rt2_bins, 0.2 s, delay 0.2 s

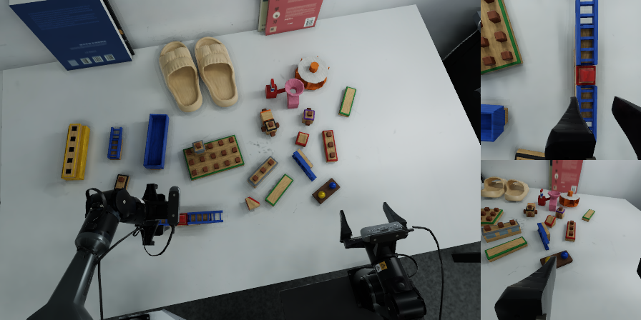R 172 -310 121, 92 -7 -38, -3 -99 11, 100. L 259 176 81, -4 -27 -96, -98 18 -1, 47. Camera 118 13 930, 29 -6 -96, -19 -98 0

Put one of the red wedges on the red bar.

0 128 128 128 128 128 128 0 128 128 128 128 128 128 134
